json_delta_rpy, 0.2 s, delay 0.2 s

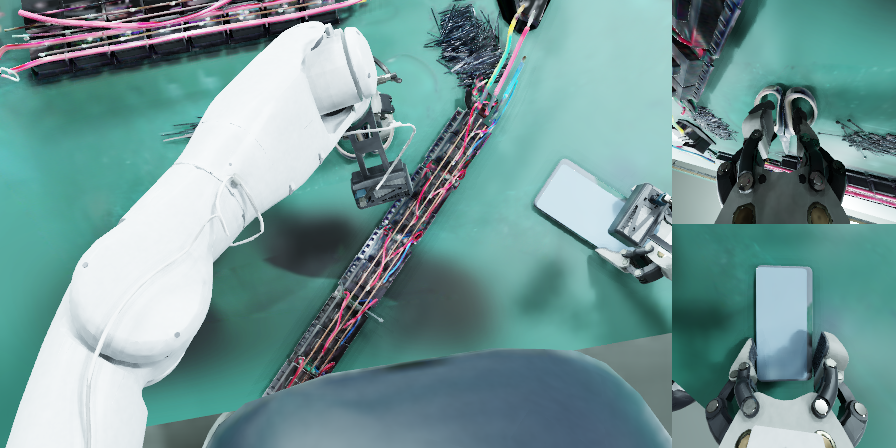R 291 -378 13, 50 44 -74, 72 -69 7, 81. L 475 -76 16, 2 -21 -98, -9 97 -21, 23. Camera 196 6 1028, 15 -3 -99, -17 -99 0

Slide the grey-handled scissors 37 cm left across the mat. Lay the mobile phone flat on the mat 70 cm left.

{"right": {"position": {"x": -0.5, "y": 15.5, "z": 36.9}, "rotation": {"roll": 0.1, "pitch": 0.1, "yaw": 0.2}, "grip": 0.33}, "left": {"position": {"x": -6.5, "y": 3.2, "z": 29.0}, "rotation": {"roll": 0.2, "pitch": 0.3, "yaw": 1.8}, "grip": 0.00}}
